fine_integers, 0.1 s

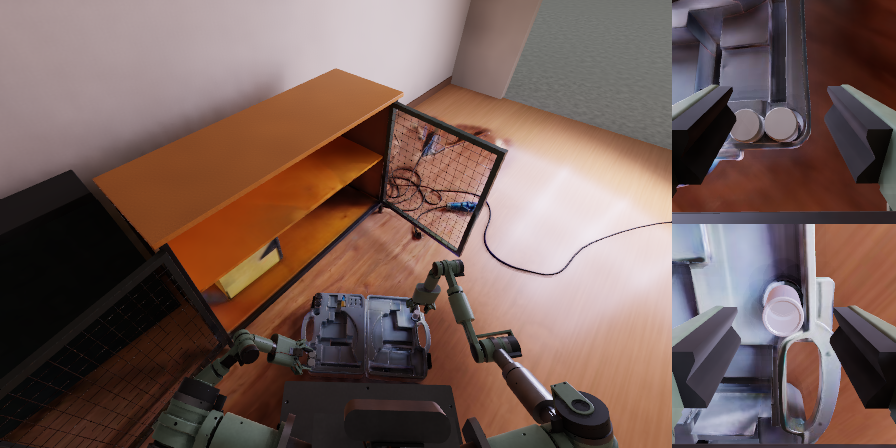R 577 -259 135, -1 3 -100, -4 -100 -3, 52. L 331 216 180, 8 -61 -79, -99 3 -13, 53. Camera -97 78 1455, 67 3 -74, 3 -100 -1
57657,-25922,13520,-31083,543,169,5193,33147,21572,17977,18110,-19585,7458,5293

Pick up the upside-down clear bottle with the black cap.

57776,-25714,12255,-31089,419,147,4964,33051,21777,17522,18136,-19618,7357,5440
